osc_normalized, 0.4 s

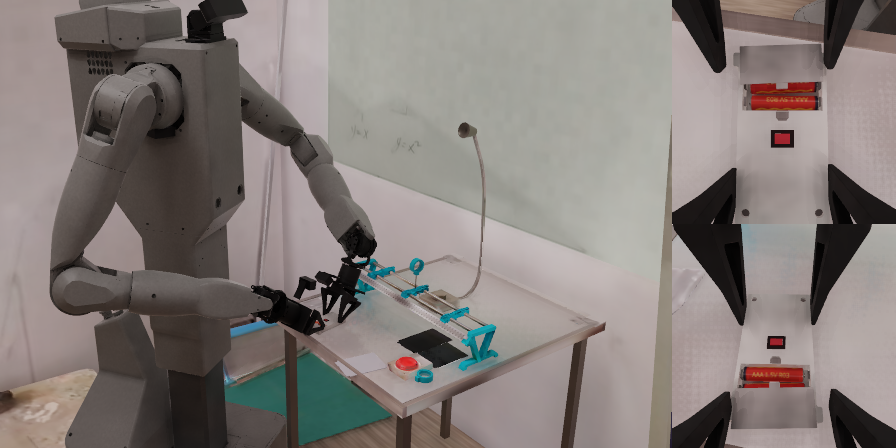R 349 34 26, 34 74 -58, 90 -43 -2, 61. L 381 107 19, -22 -45 -86, -89 45 -1, 55. Camera 994 -1602 950, -31 89 -34, 94 33 0

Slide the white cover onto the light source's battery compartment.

[-0.008, 0.009, 0.059, 0.019, -0.032, -0.012, 0.53, -0.002, -0.001, 0.000, 0.000, 0.000, 0.000, 0.01]
